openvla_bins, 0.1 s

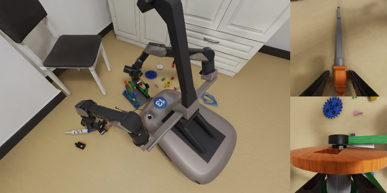R -97 -129 1114, -16 37 92, 63 75 -19, 46. L -344 276 1058, 23 35 91, 59 69 -42, 45. Camera 1061, 0 -53 -85

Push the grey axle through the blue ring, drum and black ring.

128 128 128 128 128 128 0 128 128 128 129 128 128 0
